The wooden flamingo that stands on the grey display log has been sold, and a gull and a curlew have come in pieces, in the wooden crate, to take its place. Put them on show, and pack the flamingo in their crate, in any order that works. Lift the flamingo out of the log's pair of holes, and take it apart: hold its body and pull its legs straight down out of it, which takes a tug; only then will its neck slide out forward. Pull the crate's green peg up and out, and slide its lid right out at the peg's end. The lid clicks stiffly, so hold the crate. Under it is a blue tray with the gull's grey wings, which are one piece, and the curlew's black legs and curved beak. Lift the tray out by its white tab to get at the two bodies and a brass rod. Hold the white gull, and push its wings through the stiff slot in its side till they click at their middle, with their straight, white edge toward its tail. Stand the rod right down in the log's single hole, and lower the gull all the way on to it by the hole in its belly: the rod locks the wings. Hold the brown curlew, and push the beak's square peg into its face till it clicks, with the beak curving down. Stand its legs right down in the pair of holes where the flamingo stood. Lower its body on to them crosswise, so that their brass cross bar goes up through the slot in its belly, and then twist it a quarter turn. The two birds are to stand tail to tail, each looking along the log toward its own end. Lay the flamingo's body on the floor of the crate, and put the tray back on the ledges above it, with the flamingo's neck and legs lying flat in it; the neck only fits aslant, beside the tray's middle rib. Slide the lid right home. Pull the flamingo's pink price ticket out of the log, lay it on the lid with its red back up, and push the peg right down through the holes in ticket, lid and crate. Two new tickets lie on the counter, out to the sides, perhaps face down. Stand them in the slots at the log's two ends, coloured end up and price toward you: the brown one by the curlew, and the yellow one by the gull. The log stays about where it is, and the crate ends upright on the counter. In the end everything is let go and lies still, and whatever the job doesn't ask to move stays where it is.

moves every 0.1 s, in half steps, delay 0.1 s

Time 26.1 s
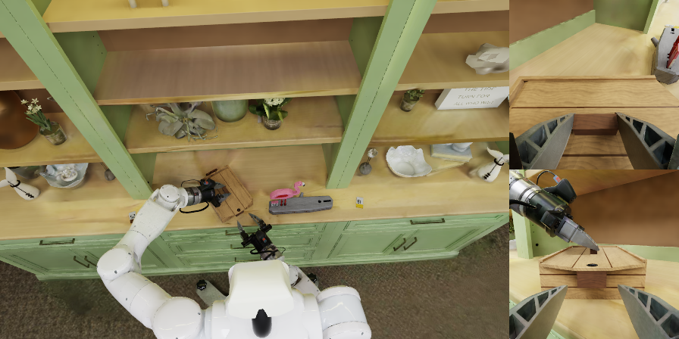C557 R481807385443498582582500557059e569779263 L463799415569557545555501416044e394730309

L505504496
L505504496
L505504496
L505504496
L505504496
L505504496
L505504496
R495498509 L505504496
R489496518499502498500 L505504496
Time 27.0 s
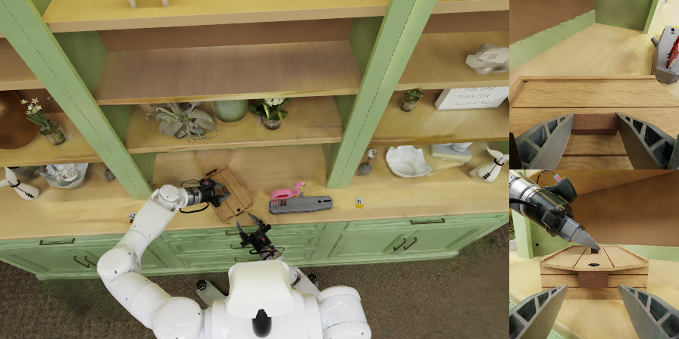C557 R481807385443499582582500557059e568779264 L463799415569557545555501416044e394730309

R481496526 L505502496
R478496530498502501500 L505502496
R488498521 L505502496
R490496516 L503502497
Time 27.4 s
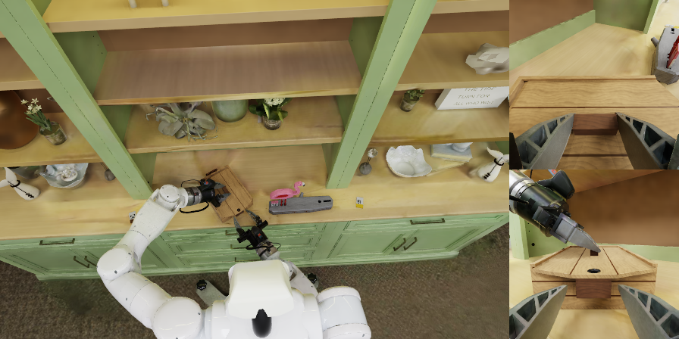C557 R478807389445500583583500555059e565780267 L463799415569557545555501416044e394730309

R490502516 L503502497
R491500513 L505502496
R495500509 L505502496
R496500506 L503502497
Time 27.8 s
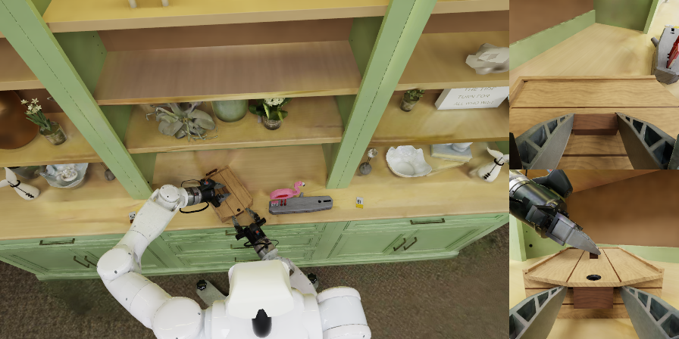C557 R476806392445500583583500555059e563781269 L463799415569557545555501416044e394730309

R497502503499500498460 L503502497
R498502501500500500460 L503502497
R500500500500500500460 L503502497
R500498500500500500461 L503502497
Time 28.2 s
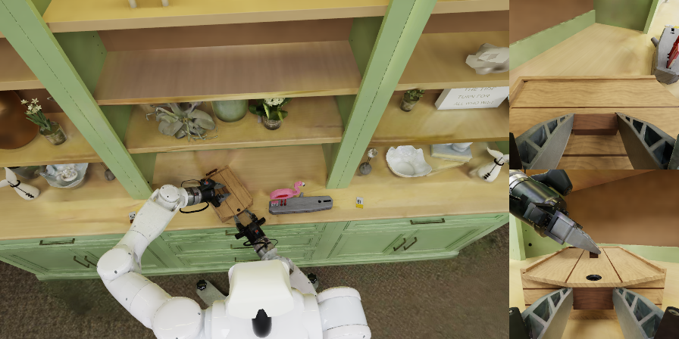C557 R476807393445500583583500555040e563781269 L463799415569557545555501416044e394730309

R500498500500500500460 L503500497
R500498500500500500460 L503500497
L503500497
L503500497
L503500497
hold
L504500494
L505500491
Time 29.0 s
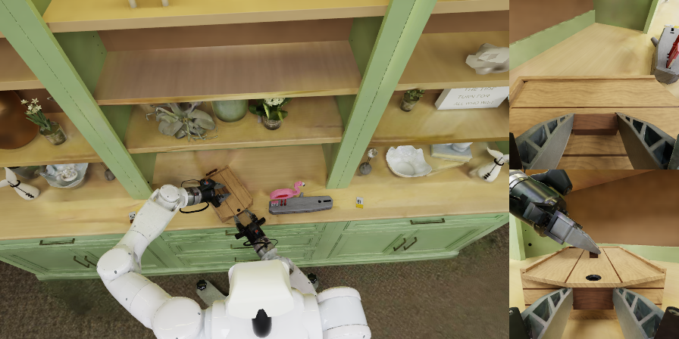C557 R476807393445500583583500555040e563781269 L463799415569557545555501416044e394729309

L507500490
L506500493
L506500493
L505500491
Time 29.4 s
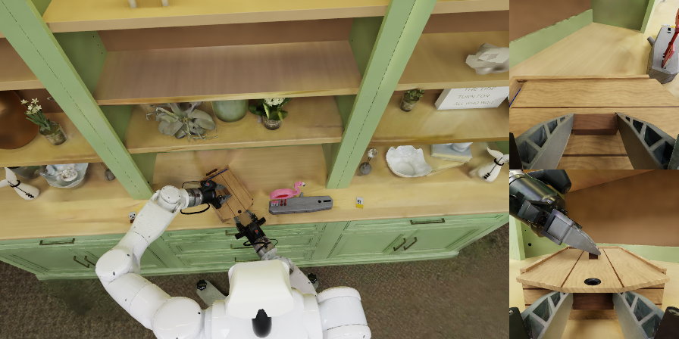C557 R476807393445500584584500555040e563781269 L464799413569557545554501416044e393729308

L504500494
L503500497
hold
hold
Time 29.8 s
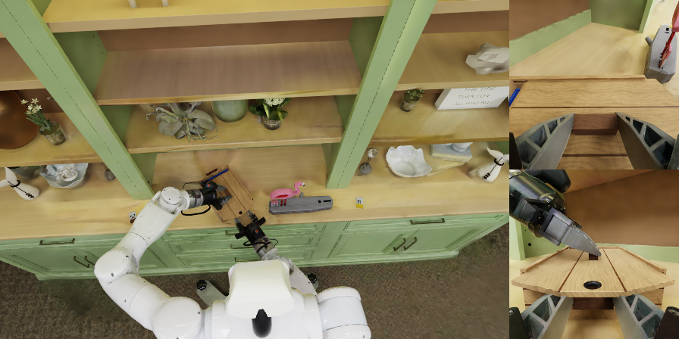C557 R476807393445500584584500555040e563781269 L465799412569557545554500416044e393729307

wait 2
R500500500500500500522
R500500500500500500522
R500500500500500500520
R503506501
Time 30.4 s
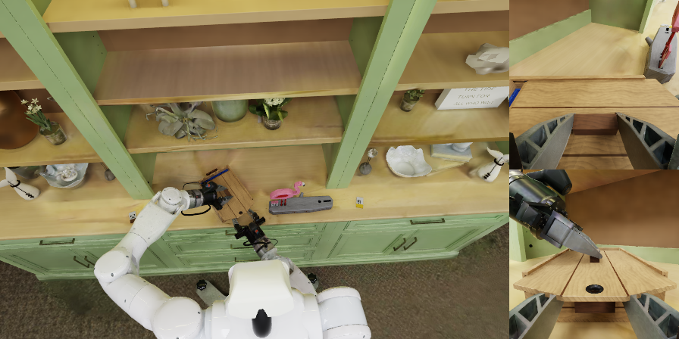C557 R475806393445500583583500555059e563781269 L465799411569557545554500416044e393729307

R503506501
R502504499
hold
hold
